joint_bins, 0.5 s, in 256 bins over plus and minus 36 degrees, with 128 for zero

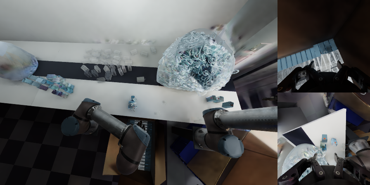R joints 9 -91 110 -73 -72 -157, 259 -733 870, 22 61 -76, -94 34 -1, 67. L joints -22 -11 116 -183 -91 -1, -11 100 252, 7 20 -98, 94 -35 -1, 88. Camera 82 12 1432, 31 8 -95, 10 -99 -5

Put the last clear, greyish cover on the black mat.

128 128 128 128 128 128 194 129 140 117 127 129 127 211
